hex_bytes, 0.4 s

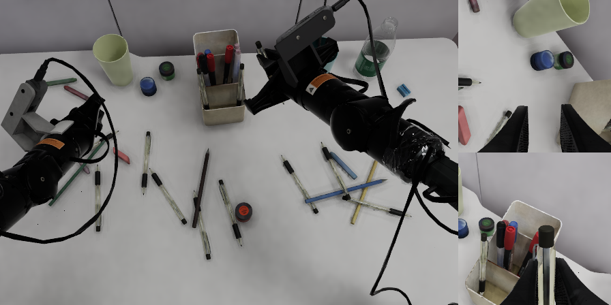R 62 579 409, -47 46 75, 79 -15 59, 9. L -236 666 345, 12 63 77, 58 -67 46, 20. Camera 838, 0 92 39, 100 0 0

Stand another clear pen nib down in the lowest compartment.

8BF6F79187F88FE851FFF8F762283297B7D64BCCAC
